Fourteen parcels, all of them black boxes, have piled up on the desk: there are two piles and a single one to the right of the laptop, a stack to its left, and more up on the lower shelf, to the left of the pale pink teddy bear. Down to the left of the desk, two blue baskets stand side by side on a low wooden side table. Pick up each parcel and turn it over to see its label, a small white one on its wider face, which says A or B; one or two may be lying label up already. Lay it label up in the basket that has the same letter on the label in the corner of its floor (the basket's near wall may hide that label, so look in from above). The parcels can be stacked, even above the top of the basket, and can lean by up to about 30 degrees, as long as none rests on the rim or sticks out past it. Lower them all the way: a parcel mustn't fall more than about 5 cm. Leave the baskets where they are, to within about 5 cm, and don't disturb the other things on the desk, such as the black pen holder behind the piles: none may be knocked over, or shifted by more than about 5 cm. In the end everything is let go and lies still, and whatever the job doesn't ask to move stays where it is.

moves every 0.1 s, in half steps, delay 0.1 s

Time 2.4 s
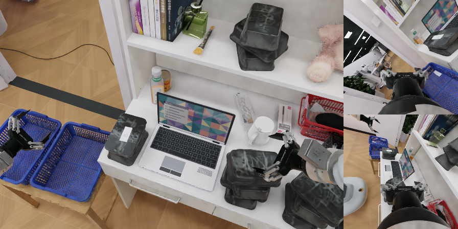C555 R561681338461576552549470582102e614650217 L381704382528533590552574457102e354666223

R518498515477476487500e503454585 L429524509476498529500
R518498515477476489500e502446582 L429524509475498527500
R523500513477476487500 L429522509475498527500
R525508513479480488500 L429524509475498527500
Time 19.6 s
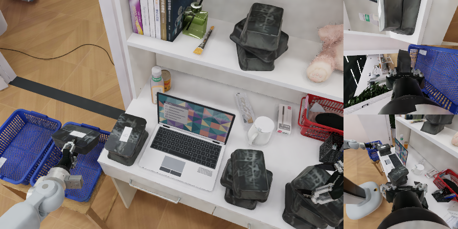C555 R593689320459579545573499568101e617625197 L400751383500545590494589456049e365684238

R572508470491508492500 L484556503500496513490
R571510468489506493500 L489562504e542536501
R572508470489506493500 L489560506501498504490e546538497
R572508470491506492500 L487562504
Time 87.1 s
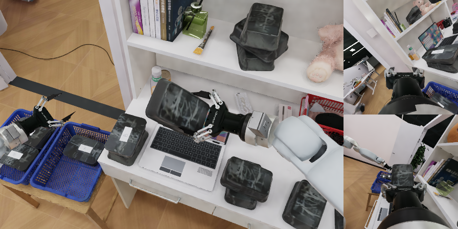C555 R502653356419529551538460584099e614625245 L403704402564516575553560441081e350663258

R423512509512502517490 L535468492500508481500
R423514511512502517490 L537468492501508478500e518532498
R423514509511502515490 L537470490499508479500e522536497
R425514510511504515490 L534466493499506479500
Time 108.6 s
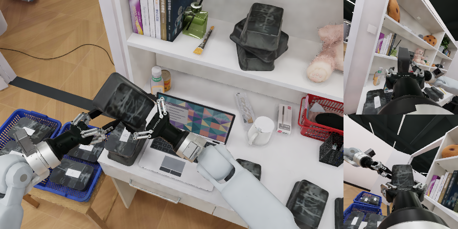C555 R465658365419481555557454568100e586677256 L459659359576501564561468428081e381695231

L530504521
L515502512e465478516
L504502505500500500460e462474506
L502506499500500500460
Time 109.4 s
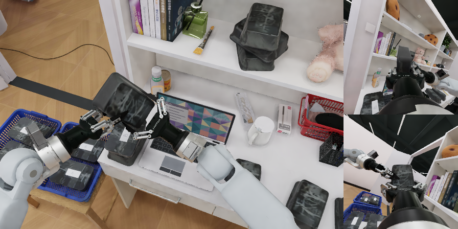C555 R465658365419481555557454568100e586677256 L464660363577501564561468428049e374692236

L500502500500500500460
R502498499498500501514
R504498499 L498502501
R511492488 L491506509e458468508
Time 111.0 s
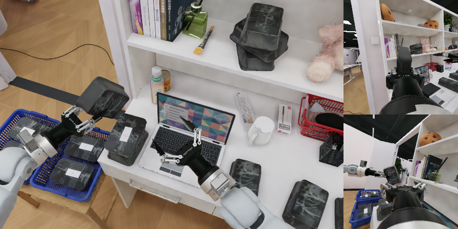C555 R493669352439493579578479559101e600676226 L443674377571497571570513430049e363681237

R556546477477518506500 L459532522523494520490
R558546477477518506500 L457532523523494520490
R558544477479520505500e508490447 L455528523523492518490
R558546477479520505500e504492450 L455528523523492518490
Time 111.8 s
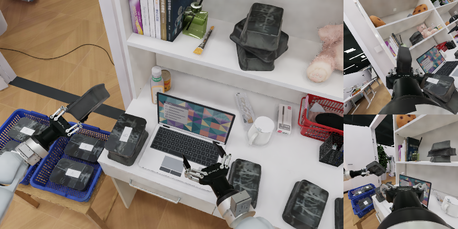C555 R517685345463516592593503537101e605669208 L426687385566493575566554448049e364683238

R557546475476518504500 L471542508508490523490
R558542477478518503500 L473548503499488523490
R559536474478518503500e504484467 L477548499497486524490
R557538468477518501500e504480469 L478544499498486526490
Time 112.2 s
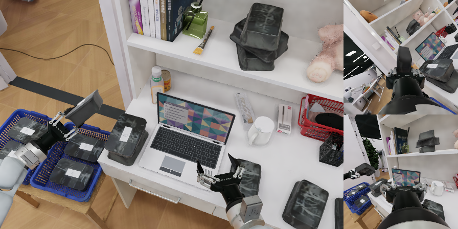C555 R531694340477531592597512520101e607664201 L419700387559504581558569455049e365683235

R561532467477518499500 L480544498496486527490
R558532466477516499500 L480542498497486524490
R561526467478518499500 L482542497497488524490
R560530465477518499500 L482548496496488527490
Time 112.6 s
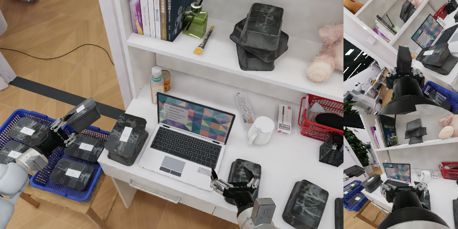C555 R542700335488544589599515506101e609660197 L415709387549515586549577458049e365683232

R559528468477516499500 L482546497498486526490
R561528469477516499500 L484546497497486524490e511508490
R561528469478516499500e504480486 L484548497496488525490
R561528467478516499500e503484489 L482546497496488525490
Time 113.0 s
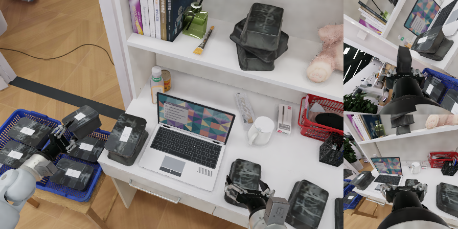C555 R555705328498559581598515491101e611654195 L410720386535527590536584460049e366683230

R560530465477518499500 L482546497497488524490
R565528468476518497500 L484548497497488524490
R564526470478518499500 L483548499496486527490
R567524473478518499500 L481548500496486527490
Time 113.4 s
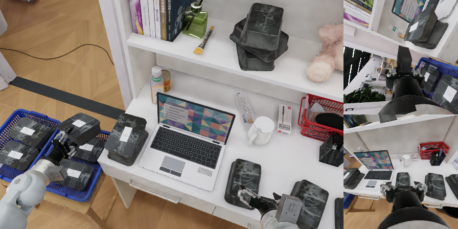C555 R566711321508571569596513476101e612651194 L405731385520535591523589460049e367685230

R566528470477518499500 L483548499497488524490
R569524473478518499500 L481550500497486524490
R568526471478516497500 L480552498496486525490
R568526471478518497500 L483552499496488525490
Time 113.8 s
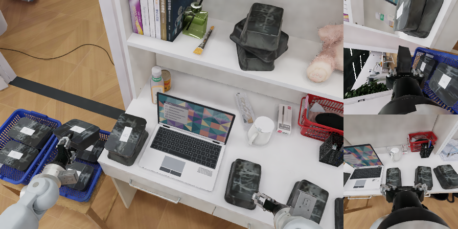C555 R579717315516582555592508462101e612649194 L400742385503540592509591460049e370688232

R566526471478518499500e508484510 L481552500496486527490
R565526474481516500500e509480508 L480554498496486525490
R571528474487510498500 L485558501496490520490
R566532478493506498500 L487556504497492518490e557538506
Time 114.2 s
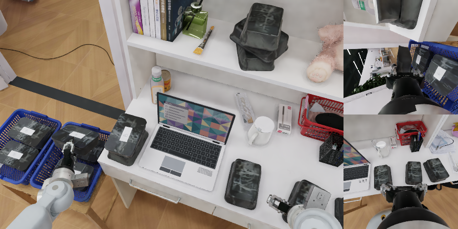C555 R591722309521589541587502451101e613647196 L396753385487542590496590458049e375692236

R561532475493504498500 L489550504496492514490e563540500
R544524479494504500500 L491536503496494508490
R538520481 L487522506500496506490
R533518485 L494522506501496504490e542522499
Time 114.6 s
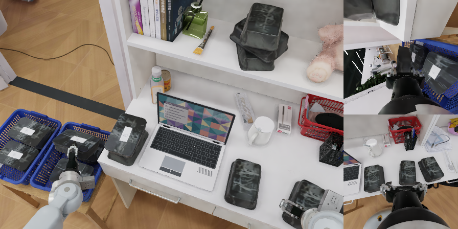C555 R601727306522590538586501449101e614641193 L394761385479542588490589455049e384698237

R533518485 L499524503499498504490e549524494
R525516487 L495520504
R521514487 L491512505501498502490
R515510489e504480501 L497506505
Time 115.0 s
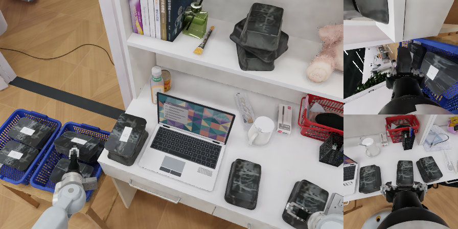C555 R606729305522590538586501449101e615638192 L393766385477542588488588455049e390701237

R514510491e504482501 L499506504501498502490e530512496
R516506492 L499506504e535514497
R518508492 L499512503
R518508492 L493508504499498503490
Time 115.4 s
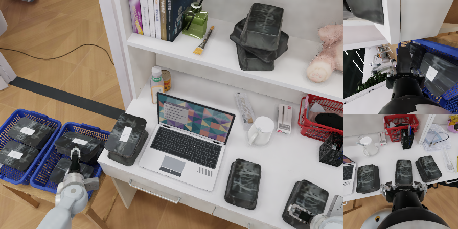C555 R608730304522590538586501449101e615636192 L394768386475541588487588455049e395703237

R512508492 L497502505
R508506491 L501498504e511504501
R506506494 Le509504497
R504506494
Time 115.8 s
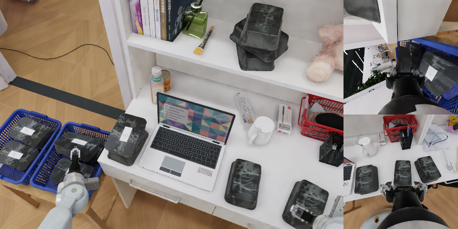C555 R609731304522590538586501448101e615635192 L393769386474542587486588454049e396703237

R504506492 L499498503
R502504493
R503504495
hold
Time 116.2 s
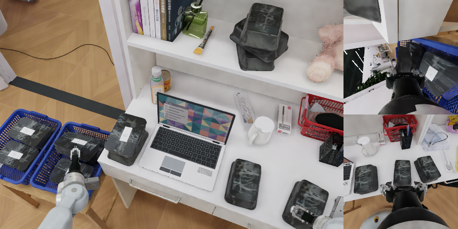C555 R609731304522590538586500448101e615635192 L393769386474541587487588454049e396703237

hold
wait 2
R501502502 L501502502
R504504505 L501502504
R516516528 L504512520
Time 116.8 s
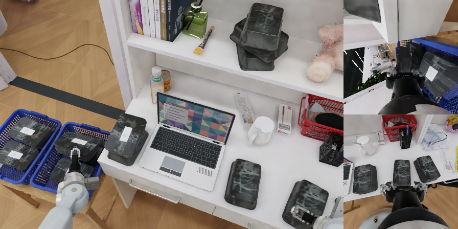C555 R610732303523590537586500448101e615636192 L393769386474542587487588454049e397704238

R526526552502502499500 L509524533
R521518544 L510522524502500499490
R520516540501504502500 L507520515
R526520546500504500500 L507522515
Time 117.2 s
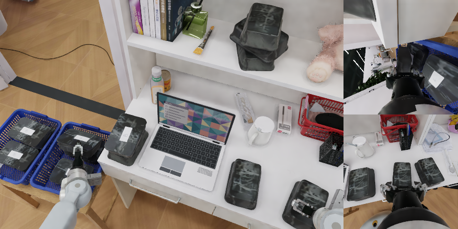C555 R614736310523590537585499448101e614644196 L394772392474540588487589455049e400705243

R520522542e499526536 L506512513500502500524
R511520528e503508528 L506508504500502500524
R508520516 L499502492500500500520
R502524512 L497494484500500500506
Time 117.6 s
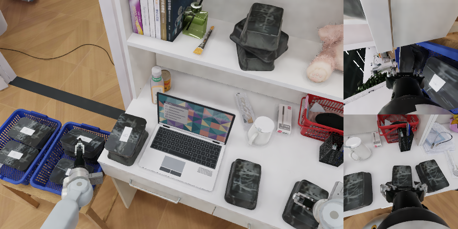C555 R618741316524590536584499446101e614650202 L395773393475540588487589456068e400705244

R498526507 L489480461
R500524506 L482470445
R499522504e504494513 L481468449
R497514503500502500460e506488513 L489456461500502494500
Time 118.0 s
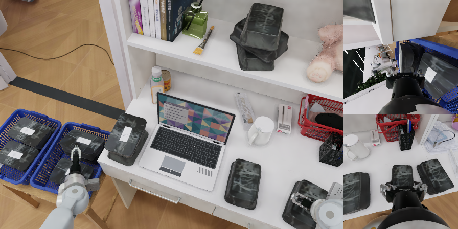C555 R618746317524590537584499446102e613652203 L393770385475541588487588455071e397703236

R501500504500502500460 L492448465500506487500
R501490504502500499460 L498438482503510482511
R501482502502500499460 L506440494501512478511e470478466
R492462507504498501460 L510442505503510478507
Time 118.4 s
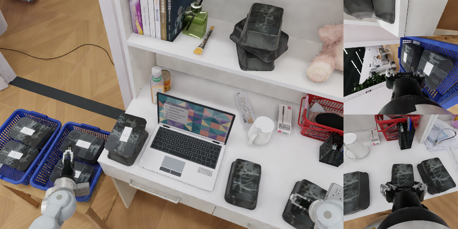C555 R618747317524590536584499446101e614650204 L392761379484543589494589455077e390699227

R485446511506496500490 L513452508503508478500
R466442520510490499490 L516462509502510480500
R445450525514484497490e506472494 L512464511501510483500
R458470520510490499490e506478498 L504478505499506490500
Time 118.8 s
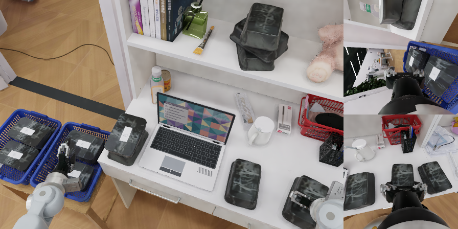C555 R614738319523588541586501450101e615646202 L395752381497543590506590457081e387697225

R460472518509490497490 L506482504499504492500
R451462523511488496490 L512484504501506489500
R435456526512484498490 L509478508503506489500
R437454527513486496490 L506478506501504489500
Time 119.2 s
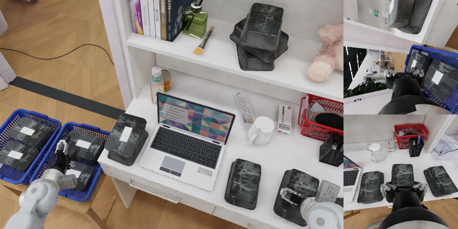C555 R604732322521585549590502457101e616644202 L398747382505543590512589457081e385696225

R439452527513486496490 L508480504498506488500
R437454527512486498490 L510478505500506487500
R456466521510492499490 L503484503500504494500
R455464523510490499490 L508488504500504494500e487492504
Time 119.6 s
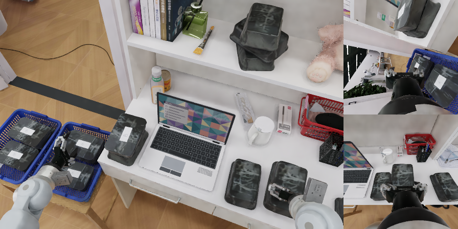C555 R594725326519580557594502466101e616644202 L399743383511542590518588456081e384696226

R443458525511488496490 L508482506501506489500
R434452529511486496490 L508480506501506489500
R450464521508490499490 L501488504500504494500
R454464522510490499490 L506488504499504492500
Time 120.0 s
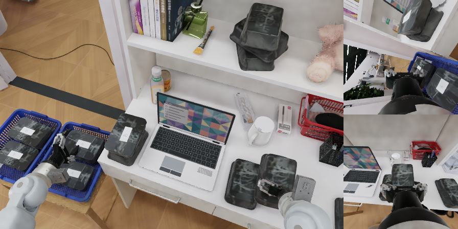C555 R584718330516576563596502473101e615645204 L401740384517541590522587456081e382695226

R448456526511488496490 L508484504499504490500
R436452528512486498490 L508480506501506489500
R453464522510490499490 L506484504501504491500
R454464520510490499490 L504486505499504492500
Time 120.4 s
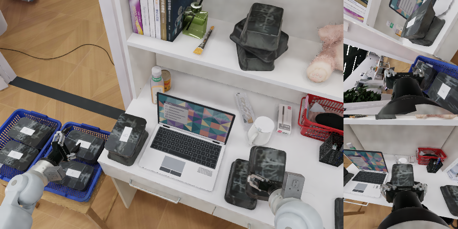C555 R575711334513571569598501480101e615647207 L403736385524539589527585456081e381694227

R444458523511488496490e502504525 L508486506499506490500
R435452526511486496490e500506532 L505480509501506489500
R454464520508490499490 L504488505500504494500
R454464520510490499490 L504488505500502494500
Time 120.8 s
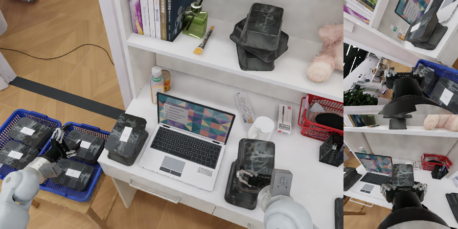C555 R565704338509567574599500488101e615649211 L405732387530537588532583455081e380694229

R446458522511488496490 L508484506501504489500
R432452525512486498490 L509480508500506487500
R453464518510490499490 L504488505499504492500
R453464518509490497490 L504488505500504494500
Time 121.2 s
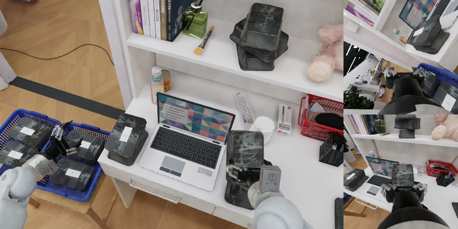C555 R556697341505561579600498495101e614652216 L406729388535534587537581454081e380694231

R446458522509488497490e498498539 L508486504499506490500
R432450525512484498490e498496545 L506480506501506489500
R455462517509490497490 L502486506500504494500
R453464518508490497490 L504488505499504492500
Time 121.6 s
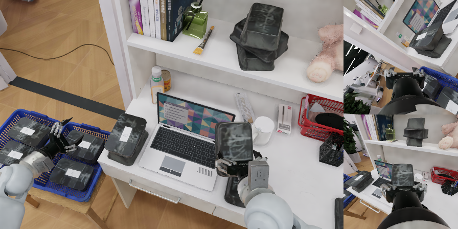C555 R546690345500556583600496503101e613652222 L408725389540531586540578453081e379694232

R444458523511488496490 L506482506501504489500
R437450525514486497490e494496546 L506480506501504489500
R454466513508490499490e501484535 L506486504499504492500
R457462516510490499490 L504486505499504492500
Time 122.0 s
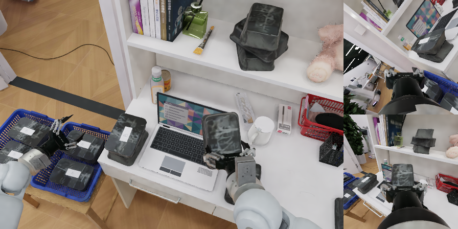C555 R536684349495551586599493510101e612654229 L410722390545527585545575452081e379694234

R446458520509488497490 L506482504499506490500
R436452523511486496490 L504478507499506490500
R455464517510490499490e496482539 L502484506500504494500
R457468516508490499490e498476539 L503486503499504492500
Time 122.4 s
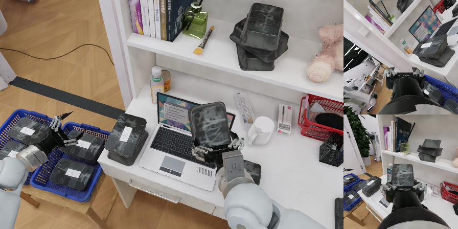C555 R526676352489546588598490517101e610653237 L411717391550524583548572450081e378694237

R448460522511488496490 L506482504498506488500
R436452523513486496490 L504476507501506489500
R458470514508490497490 L502486506500504494500
R458472514510486499490e500474525 L506484504499504492500
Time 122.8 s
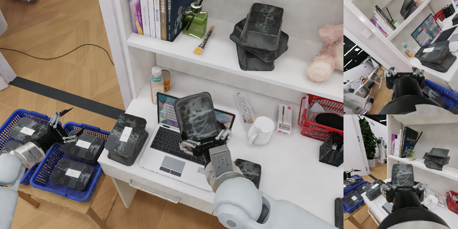C555 R516670356483540590596487524101e609651245 L413713392555520581552568448081e377694239

R445470518516480497490e498472526 L508474506500508487500
R453474516516484497490 L506476506501506489500
R445484512517480501490 L503476508500506487500
R432484512522472501490 L511470507498510482500
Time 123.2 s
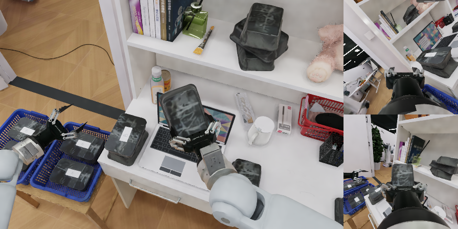C555 R506665359472531591592482535101e608648248 L414708393560515579555563446081e377694243

R430490513523472499490 L508464512498510482500
R431492515523472499490 L510464511500508481500
R429492513523470501490 L511466509500510481500
R433492514523470501490 L513468508498510482500e490492527
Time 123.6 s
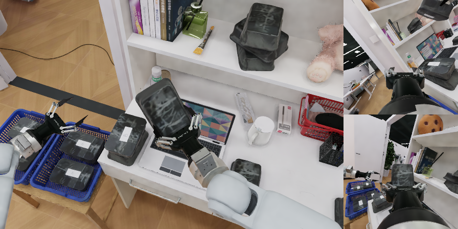C555 R491662361452515586582474550101e607649251 L417700395567506574560555442081e376694248

R433492514523470499490 L509466509499510484500e492492528
R436488515523472499490 L513470508499510484500
R462490513515484499490 L506484506499506490500
R468492511513488500490e483516518 L506488504499504492500
